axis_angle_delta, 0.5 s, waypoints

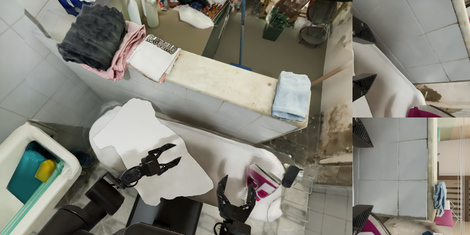R 311 -228 240, 98 -2 -21, -2 -100 0, 93. L 333 48 175, 68 -59 -44, -72 -67 -21, 53. Camera 233 13 1012, 29 10 -95, 33 -94 0

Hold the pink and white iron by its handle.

right position: -4.9 -0.4 -4.0; rotation: 0.04 0.02 -1.00 3.1; gripper: 8.8
left position: -0.9 -7.9 -0.9; rotation: 0.11 -0.41 -0.90 9.8; gripper: 3.7
